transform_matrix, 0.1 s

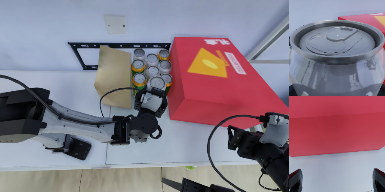R 211 -287 260, 72 9 -69, 13 -99 1, 85. L 280 20 214, 100 0 -6, 0 -100 -2, 66. Camera 7 0 693, 44 9 -89, 32 -95 6
right matrix: 0.682 0.130 0.720 0.211 0.095 -0.991 0.089 -0.287 0.725 0.008 -0.689 0.260; gripper: 0.085
left matrix: 0.063 -0.004 0.998 0.280 -0.023 -1.000 -0.002 0.020 0.998 -0.023 -0.063 0.214; gripper: 0.066

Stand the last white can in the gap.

right matrix: 0.773 0.139 0.619 0.198 0.106 -0.990 0.089 -0.286 0.626 -0.003 -0.780 0.233
left matrix: 0.083 0.005 0.997 0.279 -0.103 -0.995 0.013 0.023 0.991 -0.103 -0.082 0.155; gripper: 0.025
